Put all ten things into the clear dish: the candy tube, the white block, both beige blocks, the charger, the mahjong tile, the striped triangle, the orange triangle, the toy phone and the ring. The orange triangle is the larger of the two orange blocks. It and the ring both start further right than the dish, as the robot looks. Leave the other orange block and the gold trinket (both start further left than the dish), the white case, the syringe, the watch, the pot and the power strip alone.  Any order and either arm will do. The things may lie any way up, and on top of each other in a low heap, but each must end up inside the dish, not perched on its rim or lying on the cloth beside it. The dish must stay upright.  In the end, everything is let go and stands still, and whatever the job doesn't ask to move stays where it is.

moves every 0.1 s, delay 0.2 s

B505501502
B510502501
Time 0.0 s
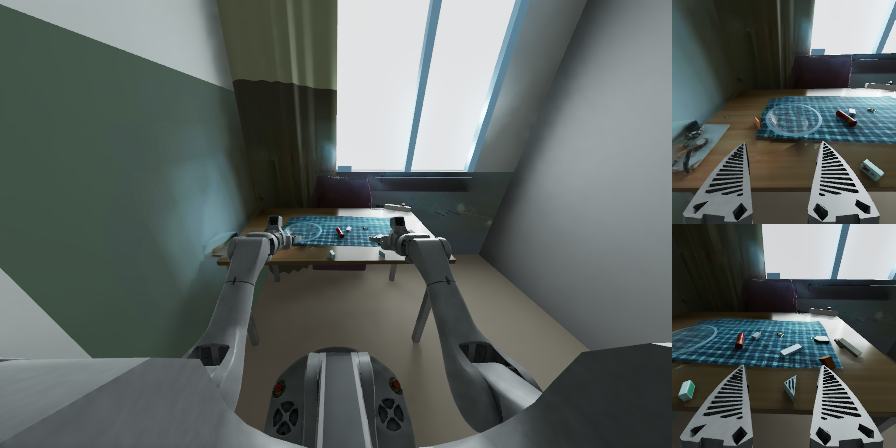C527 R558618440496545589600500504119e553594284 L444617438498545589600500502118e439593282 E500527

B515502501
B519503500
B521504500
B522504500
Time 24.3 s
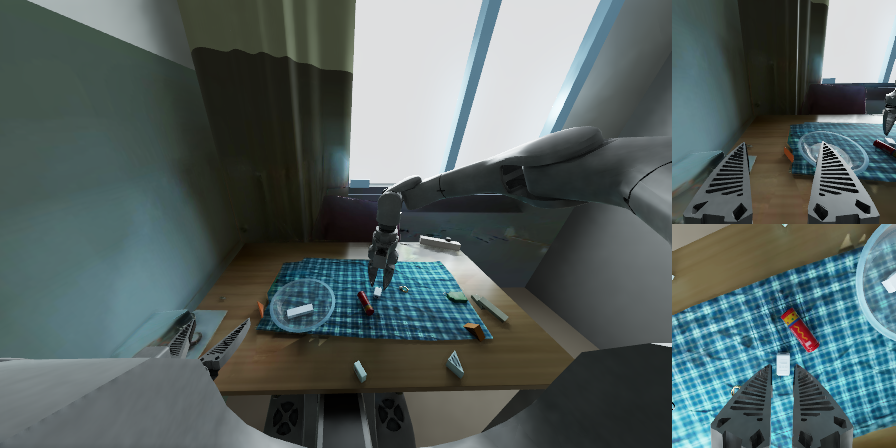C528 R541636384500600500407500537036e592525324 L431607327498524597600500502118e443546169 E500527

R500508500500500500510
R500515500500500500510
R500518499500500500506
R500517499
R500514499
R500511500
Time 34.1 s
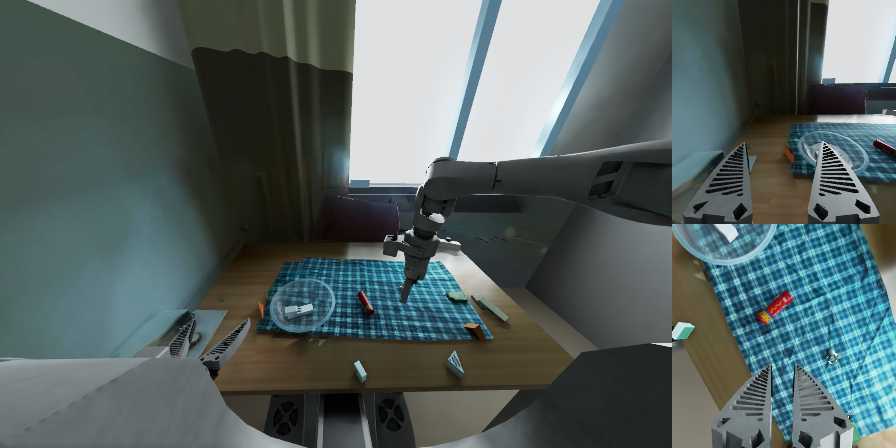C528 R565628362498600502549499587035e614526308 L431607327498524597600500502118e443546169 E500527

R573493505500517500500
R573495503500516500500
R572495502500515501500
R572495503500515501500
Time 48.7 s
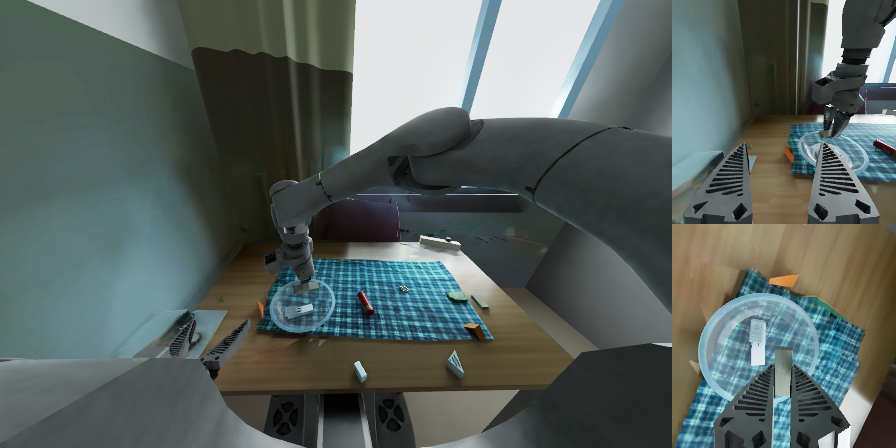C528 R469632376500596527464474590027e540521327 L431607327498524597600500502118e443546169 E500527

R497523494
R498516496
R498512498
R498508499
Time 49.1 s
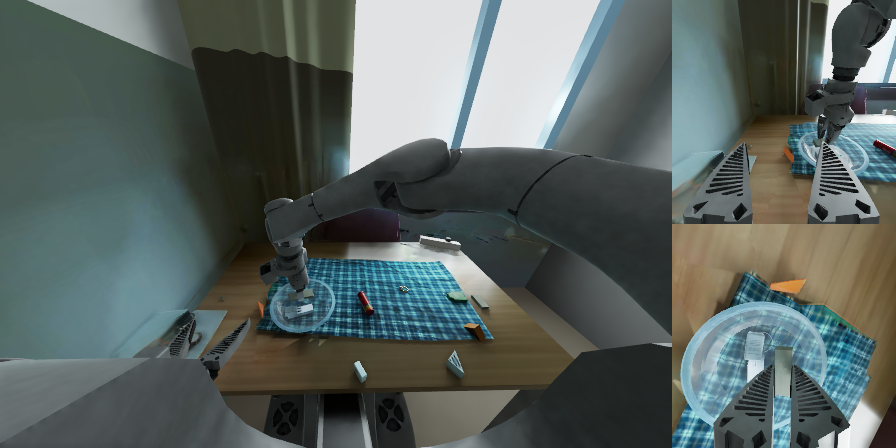C528 R468641376500596527464475590027e537529325 L431607327498524597600500502118e443546169 E500527

R497506499
R497503499e502509499
R498501499e502508500
R501503497
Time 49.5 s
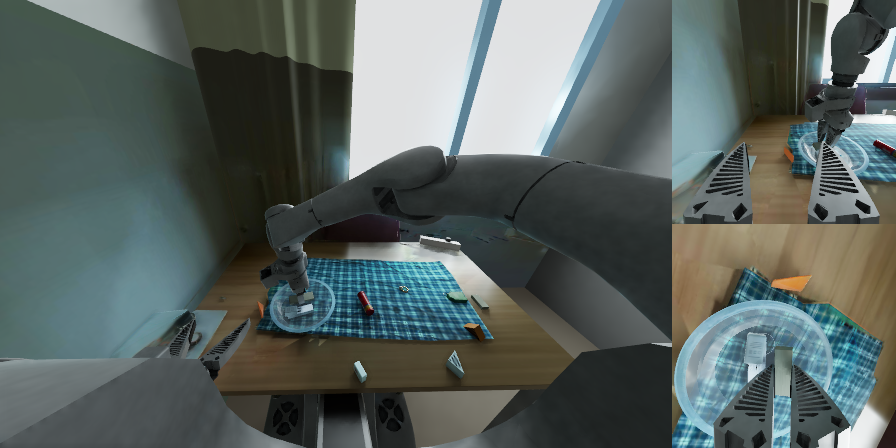C528 R467642376499596528463474589027e537531325 L431607327498524597600500502118e443546169 E500527

hold
hold
R498499499
R498499499
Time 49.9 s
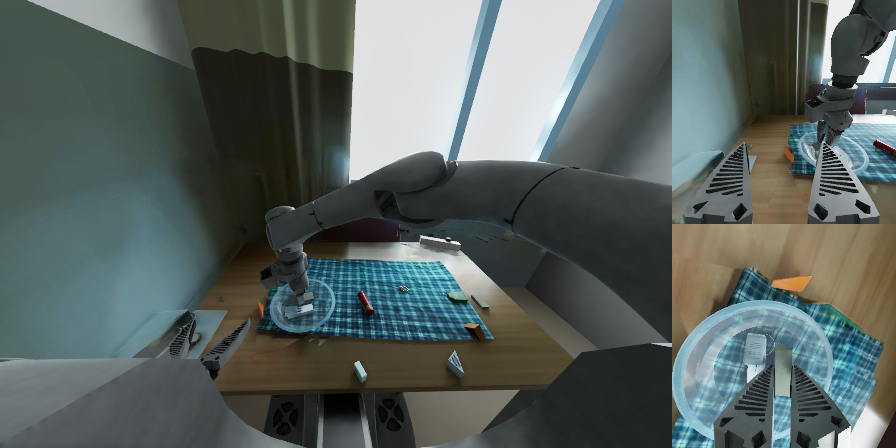C528 R467643376499596527463475590027e537533325 L431607327498524597600500502118e443546169 E500527

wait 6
R500500500500500500514
R500500500500500500512
R500500500500500500508
hold
hold
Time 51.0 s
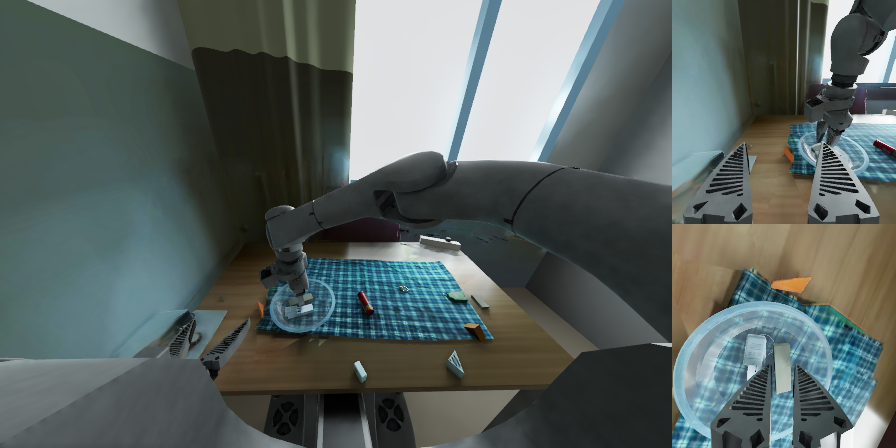C528 R467643376499596527464475590037e537533325 L431607327498524597600500502118e443546169 E500527

hold
R500492499
R500483499
R504468501
R508458501
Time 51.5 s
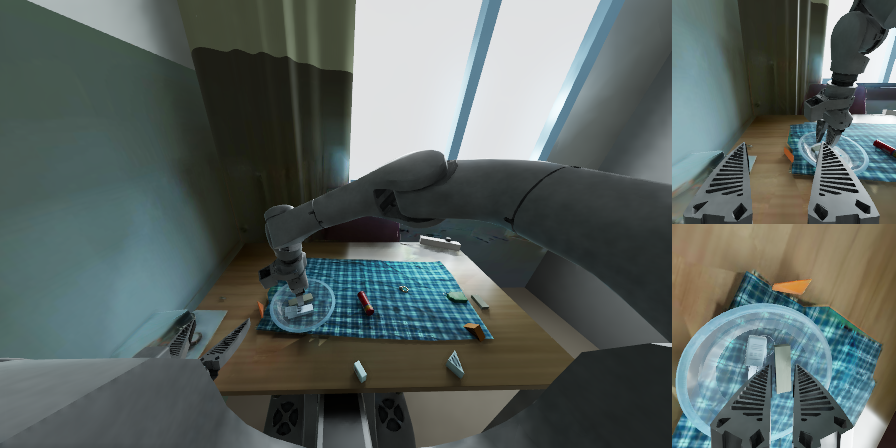C528 R467640375499596527463475589037e538530326 L431607327498524597600500502118e443546169 E500527

R528462502500498499500
R547472501500495499500
R564485501499493499500e567475509
R571493501498491498500e573479502
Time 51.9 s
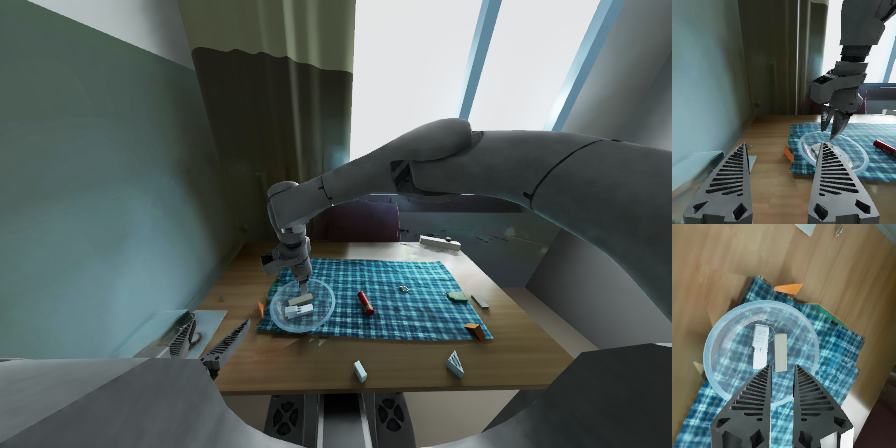C528 R476627375499596526459476588037e549520328 L431607327498524597600500502118e443546169 E500527

R576497500498490498500
R573496499498489499500
R572495499498488499500
R571494499498487498500
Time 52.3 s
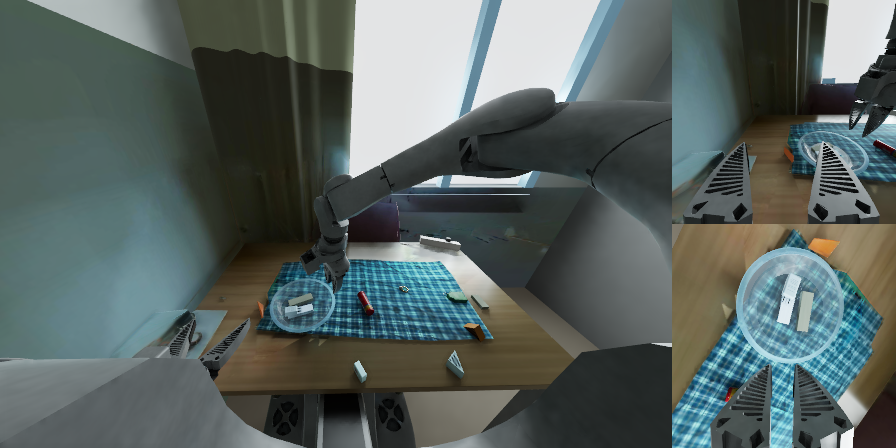C528 R505627375498597523445480581037e575510328 L431607327498524597600500502118e443546169 E500527

R570494499498487498500
R569494500498486498500e556492466
R568494499497486499500e552499463
R570497497497486499500
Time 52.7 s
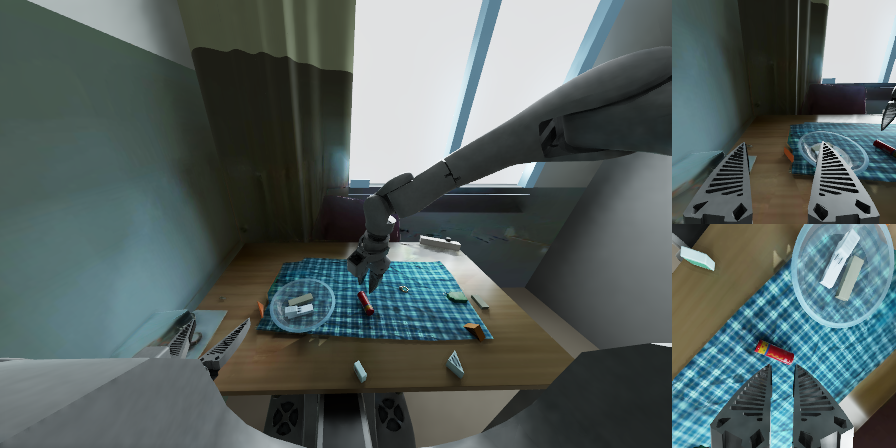C528 R534626375499598520429485569037e599504318 L431607327498524597600500502118e443546169 E500527

R570496499497486499500
R569495499497485498500
R570495499498485498500
R570496499498486498500e522512473
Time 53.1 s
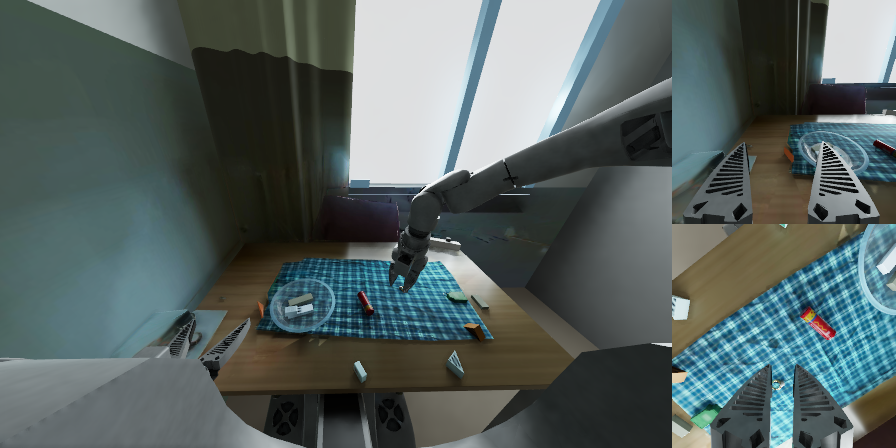C528 R563627374498599515415491552037e615505305 L431607327498524597600500502118e443546169 E500527

R569496499498487499500e518514478
R570499496497487499500
R570500495497488499500
R570500496497489498500
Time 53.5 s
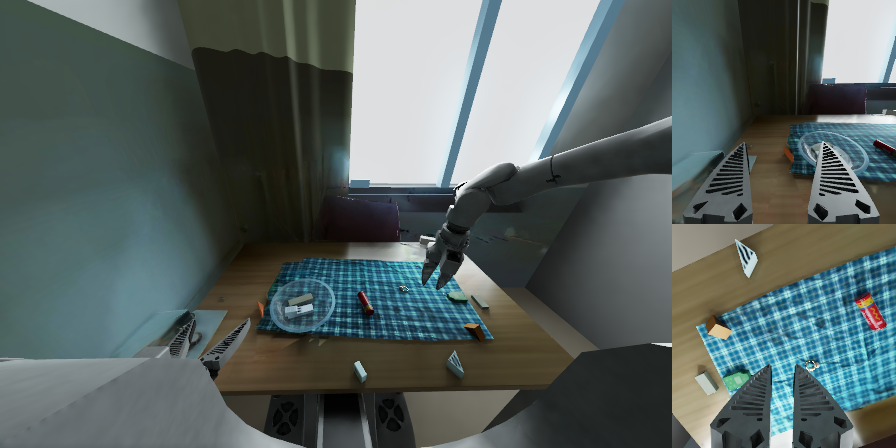C528 R592626375499599512406495533037e621508297 L431607327498524597600500502118e443546169 E500527

R569507494497490498500
R567512494497490499500e499520505
R555520492497493500500e498521507
R544528489497496500500
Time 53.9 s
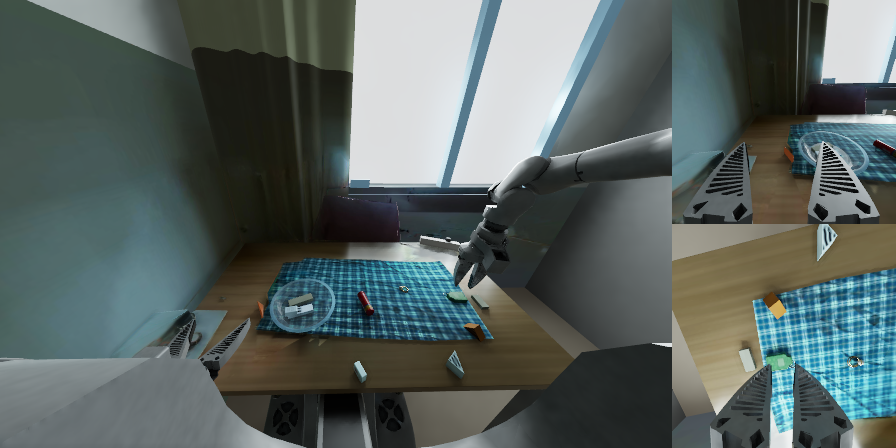C528 R621626377501599511401500516037e622513297 L431607327498524597600500502118e443546169 E500527

R527523494498497500500
R516517497
R507509500
R501504501
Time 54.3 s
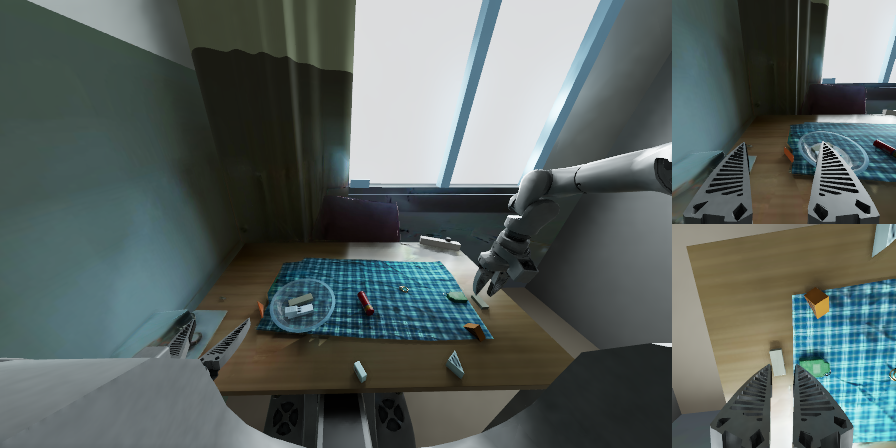C528 R634635374501600507401500512037e621518300 L431607327498524597600500502118e443546169 E500527

R499501502
R499500502
R498499502
R498499502
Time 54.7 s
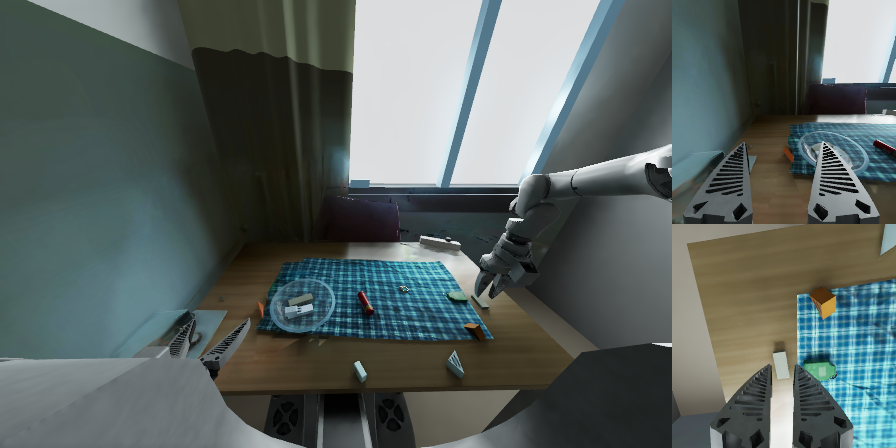C528 R635636374501600507401501512037e620520301 L431607327498524597600500502118e443546169 E500527

R499500502
R499499502
R498499502
R498499502
R499499502
R499499502
R498499502
R501507503501492500509
R504515504501484499509
R501519503500488500505
R497519503500494501500
R499516501
R500512499
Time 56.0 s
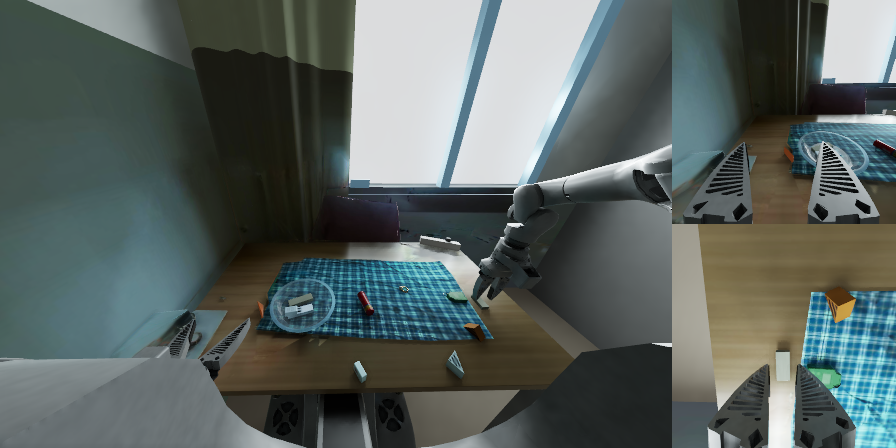C528 R636642375501600508400501496044e620521301 L431607327498524597600500502118e443546169 E500527

R500508500
R499506501
R498503501
R498501501
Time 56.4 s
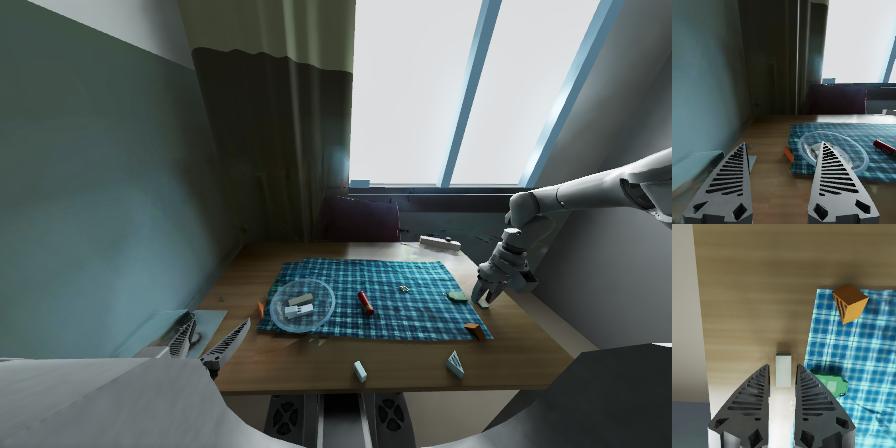C528 R637646375501600508400502496044e619523302 L431607327498524597600500502118e443546169 E500527

R498500502
R497500502
R498500502
R498500502
R497500501
R497500501
R498499502
R498499503
R498499503
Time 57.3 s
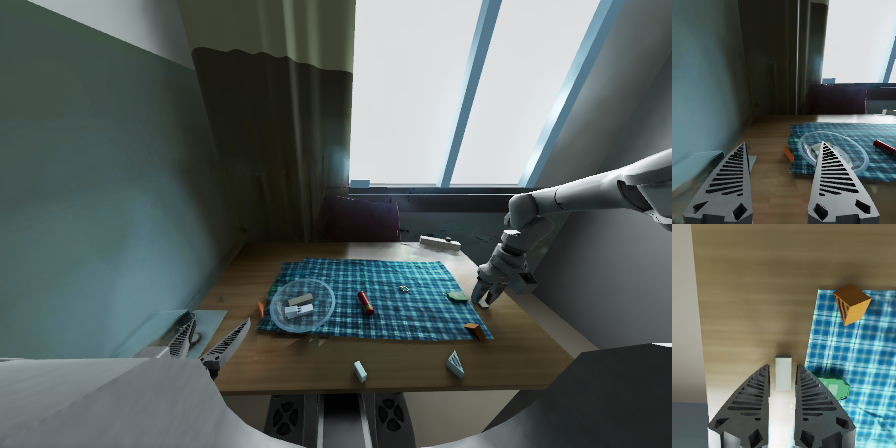C528 R637646374501600507400502496044e619524302 L431607327498524597600500502118e443546169 E500527

R498499503
R498499502
R497499502
R497499502
R498499502
R498499502
R498499502501500500495
R498499502501500500495
R497499503501500501492
R497499503501500501492
R497499503500500501492
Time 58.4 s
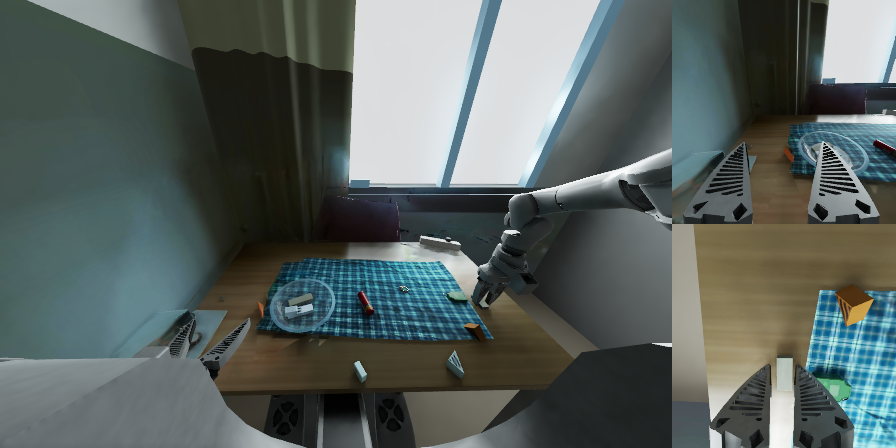C528 R637646374502600507400502495037e619524302 L431607327498524597600500502118e443546169 E500527

R497499502500500501492
R498500501500500501492
R499500499500501501492
R499500499500501500492
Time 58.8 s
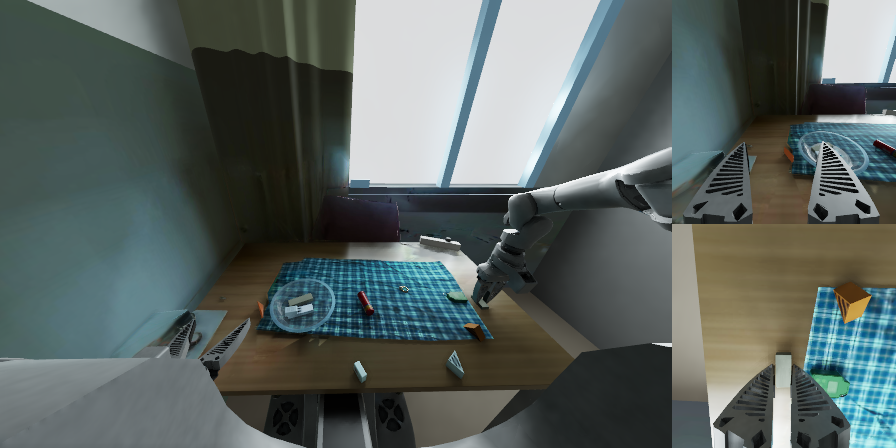C528 R637646376501600508400502495025e619524303 L431607327498524597600500502118e443546169 E500527

R498500499500500500495
R496500499500500501495
R497491499500500501506
R497482500
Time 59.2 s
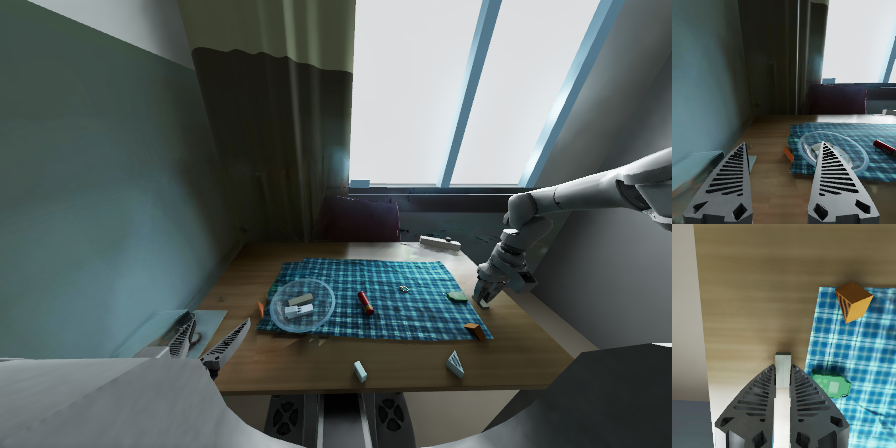C528 R637646375502600508400502495024e619523303 L431607327498524597600500502118e443546169 E500527

R499472500
R499467500
R499478500
R499491500
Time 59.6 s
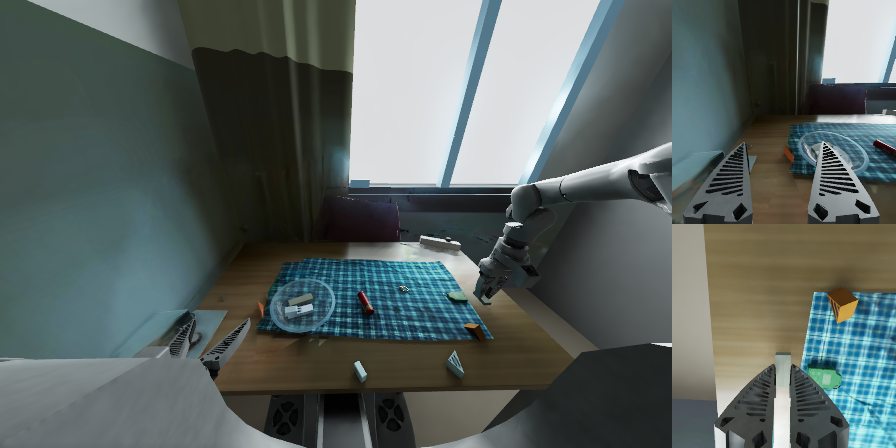C528 R637637375502600507400502495024e619520302 L431607327498524597600500502118e443546169 E500527

R499499498
R499500498
hold
hold
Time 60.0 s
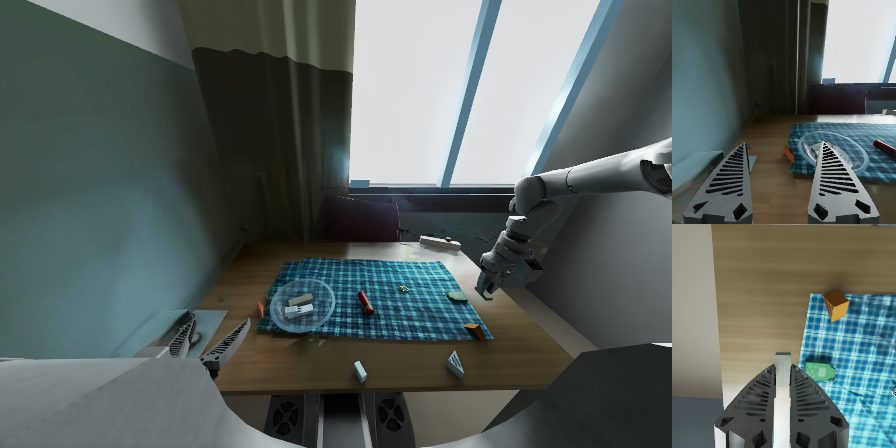C528 R636635376502600508400502495024e620518301 L431607327498524597600500502118e443546169 E500527

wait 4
R491496500
R483492500
R463487502501499501500
R449485503501498501500
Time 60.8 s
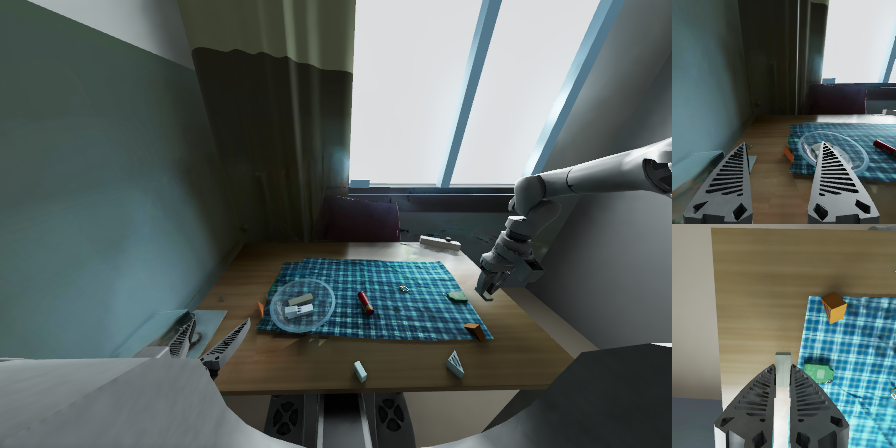C528 R634634375502600507400502495024e620517301 L431607327498524597600500502118e443546169 E500527

R435489503501497501500
R428494503501496500500
R425497505501495500500
R424497506501495500500
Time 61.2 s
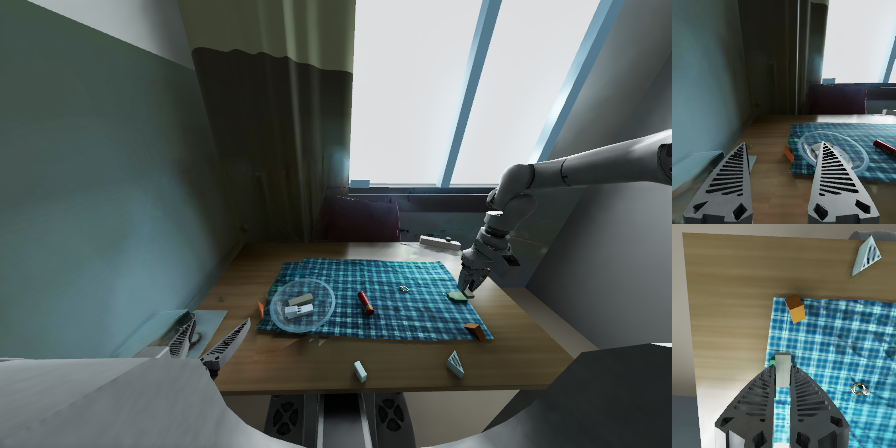C528 R610631374501600507400501492024e620513301 L431607327498524597600500502118e443546169 E500527

R424498505501495500500
R424500504501494500500
R424501503501494500500
R424501503501494500500
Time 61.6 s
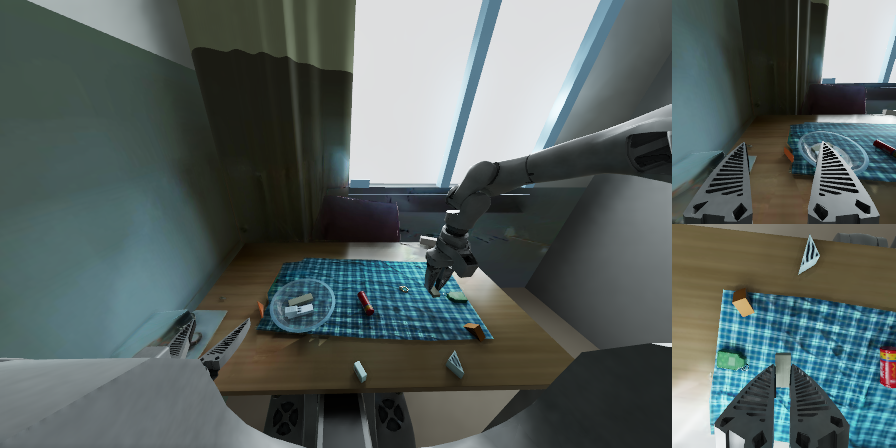C528 R580630375500600508401501486024e613509307 L431607327498524597600500502118e443546169 E500527

R424501502500494500500
R423502501500494500500e464505528
R423502501501495500500e461509527
R425504499500496500500
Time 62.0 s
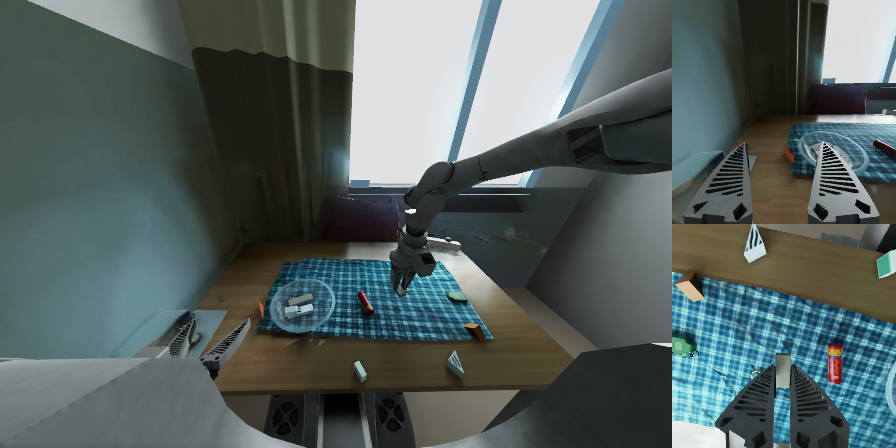C528 R549629375499600509403501477024e601508318 L431607327498524597600500502118e443546169 E500527

R425504500500495500500
R423503501500495500500
R423503500500496500500
R422503500500496499500
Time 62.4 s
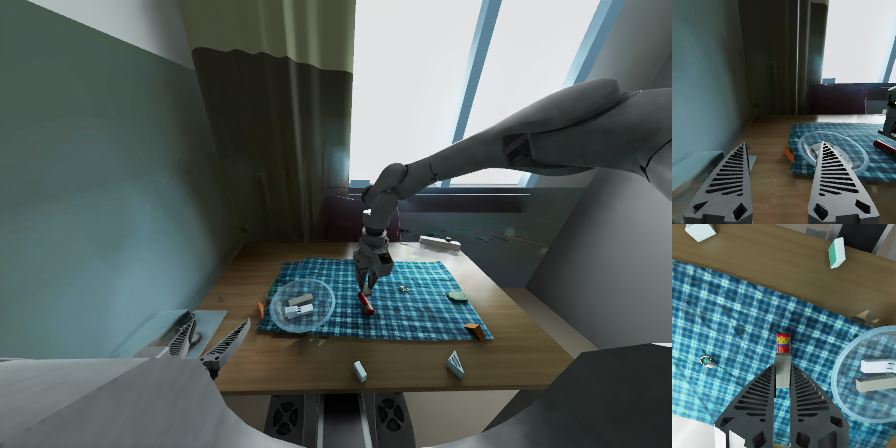C528 R519629375498600509404500471024e582512326 L431607327498524597600500502118e443546169 E500527

R427506499500497499500
R432509497500497500500e444531503
R455519496e462533500
R475530494
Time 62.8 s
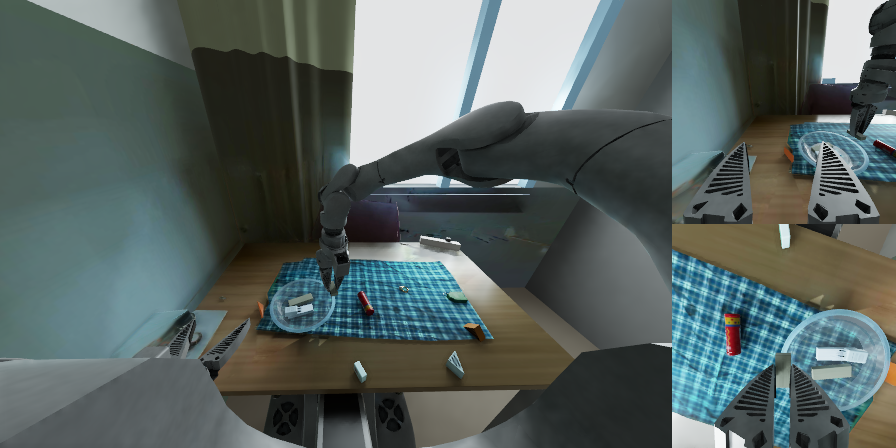C528 R491630376498599510405501468024e561519330 L431607327498524597600500502118e443546169 E500527

R490528497
R495523497
R500517498
R499513499
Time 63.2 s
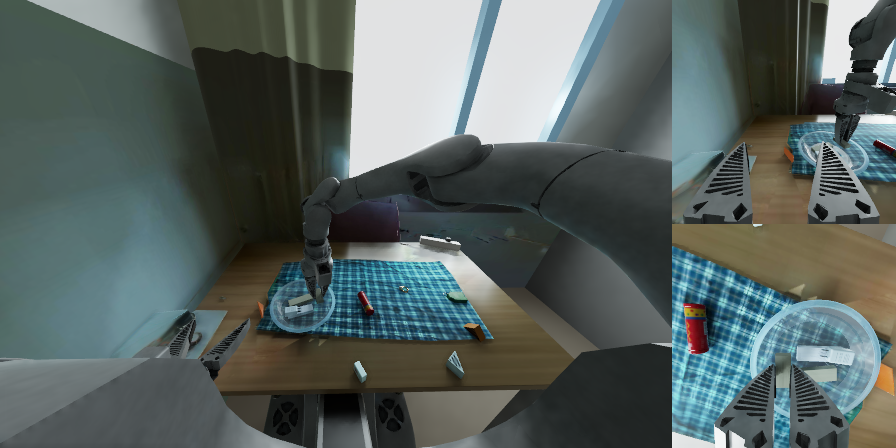C528 R485639374498600509406501467024e553527330 L431607327498524597600500502118e443546169 E500527

R499509500
R499507500
R499504501
R499502501
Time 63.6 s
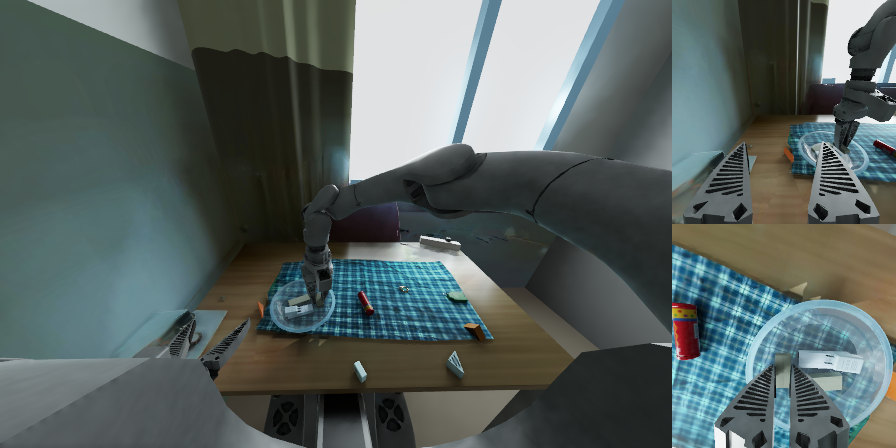C528 R485643374498600509406501467024e552530329 L431607327498524597600500502118e443546169 E500527

R500501502
R500501502
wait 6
R499500500500500500514
R500500500500500500512
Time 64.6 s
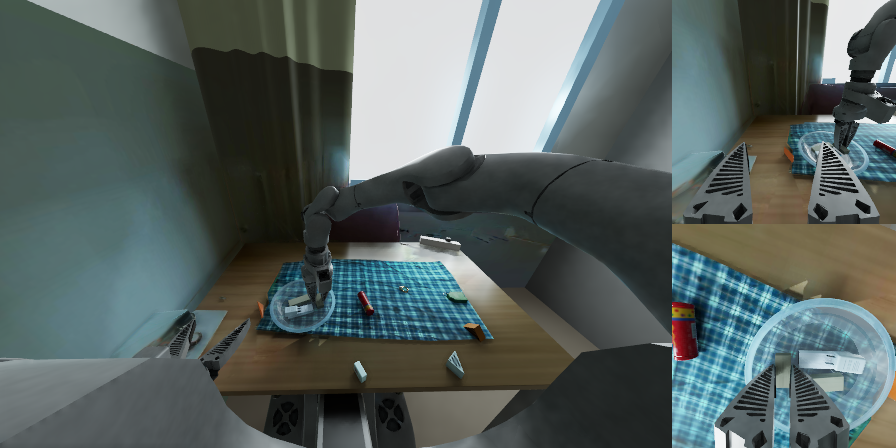C528 R485644374498600509406501467024e552531329 L431607327498524597600500502118e443546169 E500527

R500500499500500500508
hold
hold
hold
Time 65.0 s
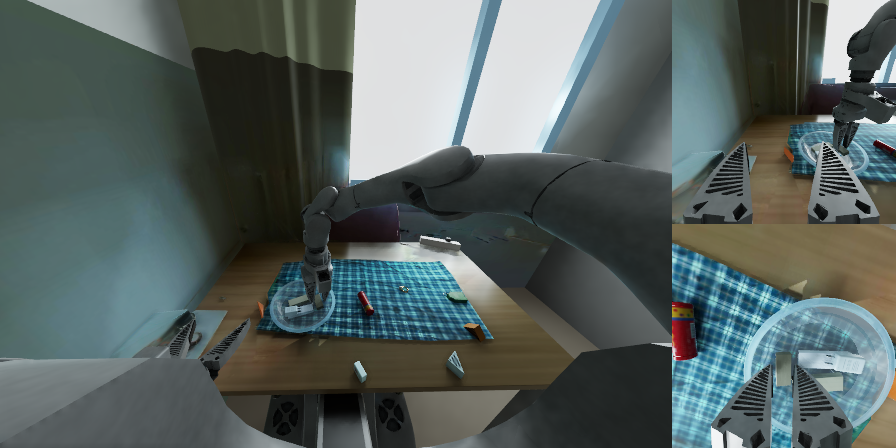C528 R484644374498600509406501467034e552530329 L431607327498524597600500502118e443546169 E500527

R501491500
R501483500
R501468500
R502457500
R520460501500506501500
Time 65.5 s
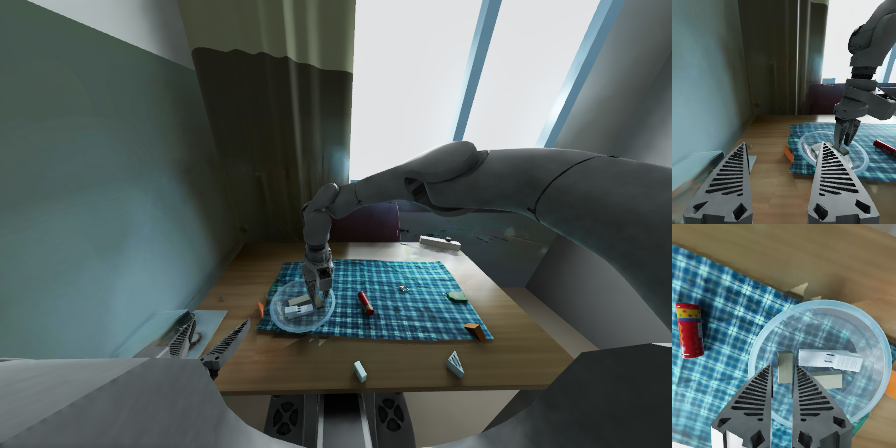C528 R485638374498600509406501467034e555526330 L431607327498524597600500502118e443546169 E500527

R537469501499511501500
R557482504499519501500
R567491504500523501500
R571495503499527501500
